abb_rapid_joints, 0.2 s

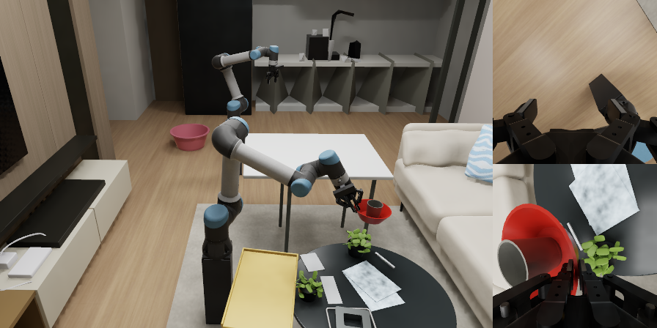R joints -201 -86 105 -138 -81 75, 630 -915 -300, 51 -4 -86, -86 6 -51, 7. L joints -204 -113 98 -72 -89 18, 331 857 -190, -3 3 -100, -66 -75 0, 85. Camera 172 -2320 619, -2 89 -45, 100 2 0
T_ROB_R: MoveAbsJ [-201.4,-85.7,104.5,-138.2,-81.3,74.8], vmax, fine, tool0;
T_ROB_R: g_MoveTo 6.6;
T_ROB_L: MoveAbsJ [-203.8,-112.9,97.8,-72.4,-88.9,17.9], vmax, fine, tool0;
T_ROB_L: g_MoveTo 84.9;

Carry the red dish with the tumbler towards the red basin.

T_ROB_R: MoveAbsJ [-195.9,-96.0,108.9,-131.9,-80.8,73.5], vmax, fine, tool0;
T_ROB_R: g_MoveTo 0.5;
